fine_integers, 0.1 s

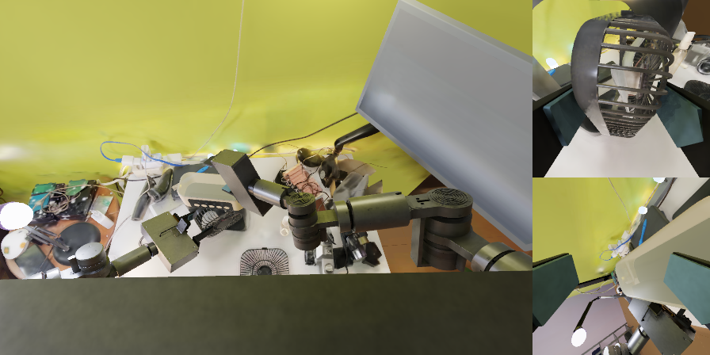R 431 120 286, 56 64 -52, -34 -39 -85, 82. L 369 198 112, 63 -67 -41, -73 -68 -1, 64. Base. Camera 75 0 836, 53 0 -85, -1 -100 -1
43056,12038,28556,-20128,7531,-4264,8172,36936,19833,11177,21306,-9402,13931,6352,0,0,0

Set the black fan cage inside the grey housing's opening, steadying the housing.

43078,12028,28372,-20261,7661,-4195,8200,36603,20373,11218,22380,-8473,14146,6840,0,0,-1
